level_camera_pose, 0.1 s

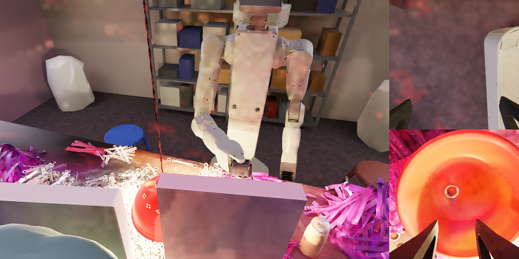R 180 798 550, 4 92 -40, -39 -35 -85, 39. L 600 1306 1026, 3 98 -19, -92 10 38, 89. Base. Camera 986, 0 57 82, 100 0 0
R545699387504592460461465415039 L650826506503598481408510538089 B500500500

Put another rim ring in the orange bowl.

R542693399504591458461463416040
